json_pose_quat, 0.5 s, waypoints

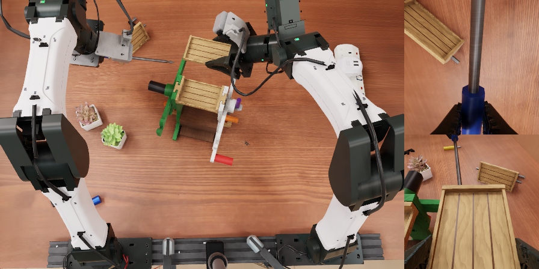R 436 -13 193, 24 83 -51, 96 -28 0, 62. L 468 269 156, 26 1 -97, -96 14 -25, 15. Camera 27 19 880, 30 0 -95, -3 -100 -1
{"right": {"position": [0.436, -0.013, 0.193], "rotation": [0.296, -0.694, -0.523, -0.397], "gripper": 0.062}, "left": {"position": [0.468, 0.269, 0.156], "rotation": [0.103, -0.651, 0.747, -0.080], "gripper": 0.015}}

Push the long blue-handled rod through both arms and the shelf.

{"right": {"position": [0.434, -0.014, 0.173], "rotation": [0.300, -0.700, -0.521, -0.386], "gripper": 0.021}, "left": {"position": [0.468, 0.269, 0.157], "gripper": 0.000}}
